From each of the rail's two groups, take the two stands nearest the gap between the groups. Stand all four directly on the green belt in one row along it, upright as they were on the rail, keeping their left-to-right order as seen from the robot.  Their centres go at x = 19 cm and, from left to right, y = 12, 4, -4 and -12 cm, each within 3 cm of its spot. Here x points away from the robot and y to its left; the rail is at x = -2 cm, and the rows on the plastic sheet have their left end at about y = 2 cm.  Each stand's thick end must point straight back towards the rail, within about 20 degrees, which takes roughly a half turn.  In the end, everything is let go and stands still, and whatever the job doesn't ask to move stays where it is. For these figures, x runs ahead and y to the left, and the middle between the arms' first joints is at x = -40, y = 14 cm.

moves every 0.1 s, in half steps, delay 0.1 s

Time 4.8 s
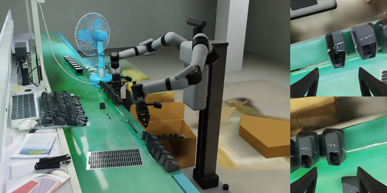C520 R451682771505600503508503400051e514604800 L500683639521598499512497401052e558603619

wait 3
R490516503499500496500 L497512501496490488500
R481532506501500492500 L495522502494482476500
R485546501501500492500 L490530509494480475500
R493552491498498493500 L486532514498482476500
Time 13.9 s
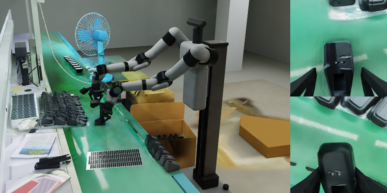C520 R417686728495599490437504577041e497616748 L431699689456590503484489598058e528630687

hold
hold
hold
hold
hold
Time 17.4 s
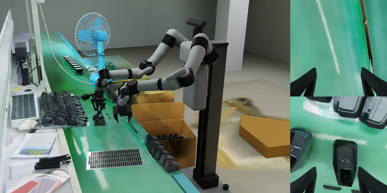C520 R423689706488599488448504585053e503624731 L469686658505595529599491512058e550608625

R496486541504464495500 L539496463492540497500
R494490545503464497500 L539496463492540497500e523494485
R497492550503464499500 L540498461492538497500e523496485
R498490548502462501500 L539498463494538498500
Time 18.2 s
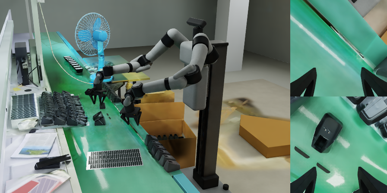C520 R423684720496599488410502544053e500622759 L484685645519597515589490457058e558603619

R511504553503460499500 L540500459492538497500
R511504553503460499500 L538498459492538499500
R513504553504462499500 L538500459492538499500
R513502553504462499500e513476558 L538500460494538500500
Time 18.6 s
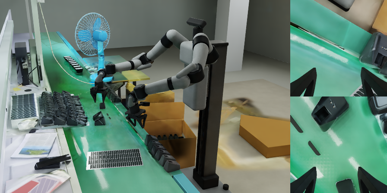C520 R424683729499599489401501517053e503621773 L493685638522597506574487434058e561601618

R513502553504460499500e514470556 L535500462494538500500
R508498556503462503500 L535498462494538500500e508482496
R504494553502462505500 L535498462494538500500e510482495
R504494554502462505500 L531496462493538502500
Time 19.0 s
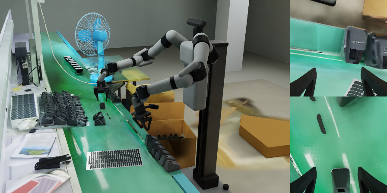C520 R428684738502600491401501487053e506617783 L501685631523597496552485416058e563598617

R511504557503462503500 L517498476495522502500
R512504555503462503500 L504498495499506502500
R512500555503462503500e514472533
R511498553503460503500e511472527 L495500502
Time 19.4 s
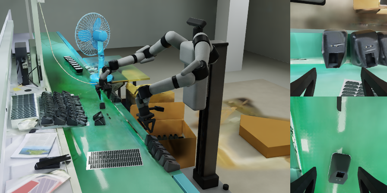C520 R430684747502600493408499460053e509613791 L505685626522597491541482410058e565597616

R513500558506460502500 L495500502
R511498557504462501500 L495500502
R514500556504462499500
R514502556504464499500
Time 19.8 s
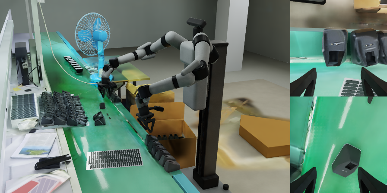C520 R434684756503600495424499434053e511608796 L504685626522597491541482410058e565597616

R516504555506462500500
R516504555506462500500
R518502555506462500500
R518502555507462498500
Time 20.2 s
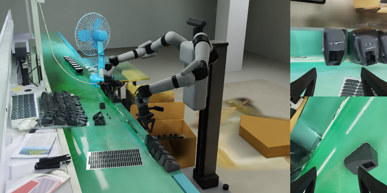C520 R437684765505600498446501416053e512607797 L504685625522597491541482410058e565597616

R519504554507462498500
R518504551507462498500
R511502529503478499500
R511504529504482499500
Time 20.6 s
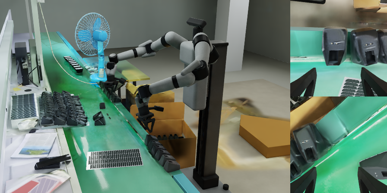C520 R441684775506600504469505405053e512606798 L504685625522597491541482410058e565597616

R513504528504476499500
R515504529505474498500e502518501
R508504520504486499500e502516501
R509508516504490499500
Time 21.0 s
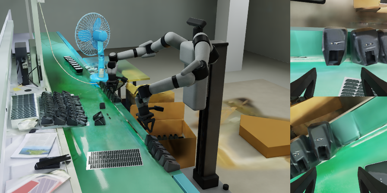C520 R443684780505600506483507402053e512607798 L504685625522597491541482410058e565597616

R512510519505488498500
R510506519503486497500
R505500515503488499500
R503500514502490501500
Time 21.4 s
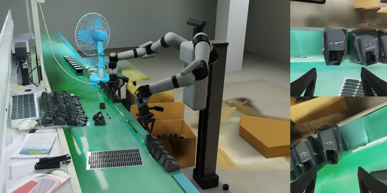C520 R445685783505599509491509401053e513608798 L504685625522597491541482410058e565597616

R506504513502490501500
R508504513504488499500
R507504509504492499500
R502500507
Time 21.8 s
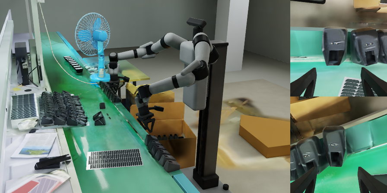C520 R446685784505599510498510401053e513609799 L504685625522597491541482410058e565597616

R500500506e498490499
R498500506e496490499
R497498508
R493496508
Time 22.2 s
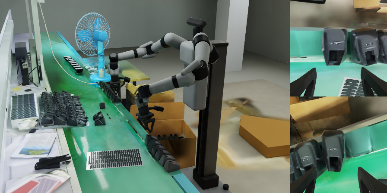C520 R447686784506599510500510400053e513608799 L504685625522597491541482410058e565597616

R496500505
R501502504
hold
hold
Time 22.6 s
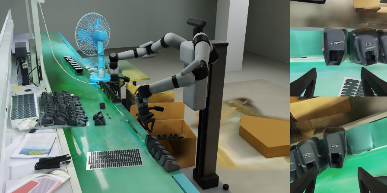C520 R447686784505599510499510401053e513608798 L504685625522597491541482410058e564597616

R502512505509496486500 L498516499499504485500
R503526510516494474500 L494532498499508472500
R507542488509492480500 L496546511501506479500
R508550467499492491500 L502552524503504491500
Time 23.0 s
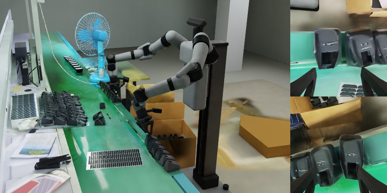C520 R448689789515597520501520402053e508610791 L504688624532594489536477410058e558600619

R514548484499496496500 L516552514e487522512
R525550496 L517546506e495516507
R518538496e506510502 L513530500
R510524491e501498503 L505518504
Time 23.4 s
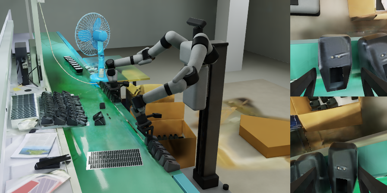C520 R450698788518596521503521402053e506616786 L505697626535593489533477409058e554605622

R500506494497498501460 L508512503500500500460
R492494499499500504460 L504508501500498500460
R496498499499500502460 L501502503500500500460
R499500497500500500460 L504504501501500498460
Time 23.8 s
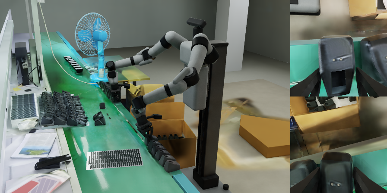C520 R451700787518596520504520402042e507616787 L506699627534593489533477409044e555606622

R499500496498500499460 L504504499501498498460
R498484495497500501490 L500490500
R496470494499500504490 L499478497500498500490
R485448499502504511490 L492464497498494506490
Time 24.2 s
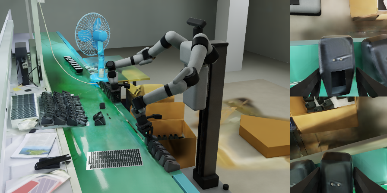C520 R451699786518597519504519402042e507615788 L506698628534593490534478409044e555606622

R480434503501508520490 L487452495495490509490
R479428505503510527490 L485448495491486514490
R484430509505512527490e540424559 L487452495488482515490
R496460511505508517490 L494470498495488509490
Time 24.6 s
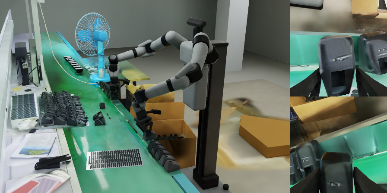C520 R447687784504598519495519402042e512604797 L503690628528595488543477413044e559600619

R501488509 L498486495
hold
R501500496
R501502496
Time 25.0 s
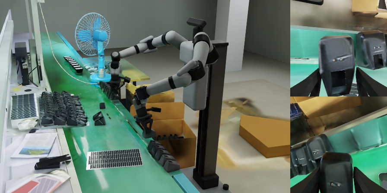C520 R446684786500598521492521403042e515599801 L503688628526596488546476414044e561597618

R499502496
hold
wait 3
R495500485497516501490 L488502509501484503490
R491498473494532504490 L477502517501468504490
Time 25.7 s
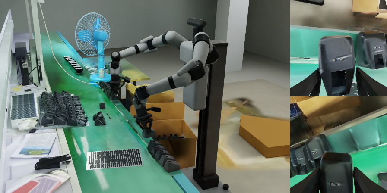C520 R446684784500598520490520402042e515599801 L502688628526596489548477415044e561597618

R488498468496536505490 L470504523501462504490
R486496467495536507490 L472504526501464503490
R484492469495536507490 L473504527501464503490
R487492470498536506490 L472504530501464503490
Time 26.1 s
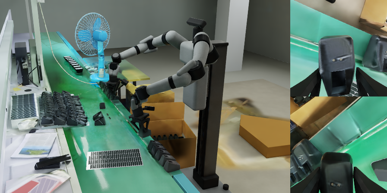C520 R444684777500599515464514408042e515598801 L496688630524597496571480433044e561597618

R487494470498536506490 L471504532501466503490
R486494467496536505490 L474506531501466503490
R487494470498538506490e501514503 L473506533502464501490
R487494466498538506490e502518501 L473506535502464501490
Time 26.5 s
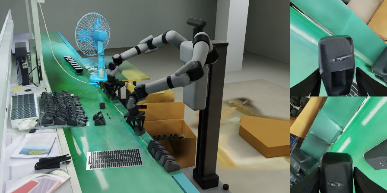C520 R440683772500599513439510421042e515598801 L490688635521598502588482455044e559598619

R493500461497536503490 L473506535502464501490
R493502466497536503490 L470506536503464503490
R492502459495536502490 L468508535503464503490
R490500456495536502490 L468506535504464501490
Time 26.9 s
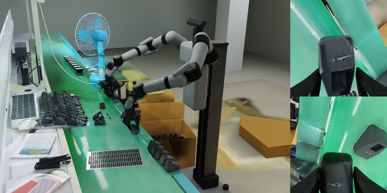C520 R437682766498599511419505441042e514601800 L484689639519598508597483481044e557600620

R492500457495536502490 L466502536506464502490
R493500455495534502490 L464502534505464504490
R489496454495534502490 L467504533504462501490
R487494455495536502490 L467506533504462499490
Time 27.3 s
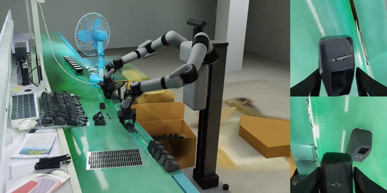C520 R435683759498600509406501466042e512605797 L477689645513598514599485508044e553603623

R487494455495536502490 L464504534506464502490
R486494457495536502490 L464504534508464503490
R485496460495536502490 L467506533508462501490
R484498462493536502490 L467506533506462500490
